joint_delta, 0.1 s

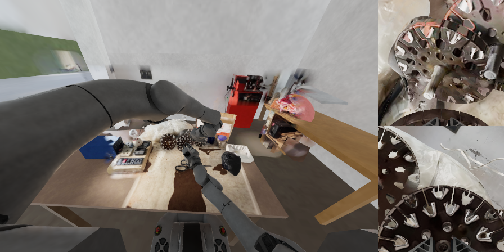R joints -70 -2 -30 -82 -29 -6 -9, 514 49 76, 94 31 -17, 35 -77 54, 13. L joints -27 -19 140 -50 -146 37 50, 546 -1 119, 62 29 -73, -36 -72 -60, 6. Base. Camera -111 26 641, 85 0 -53, 0 -100 1

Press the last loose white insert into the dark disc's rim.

R500500500500500500500497 L512495502527507511491495 B500500500
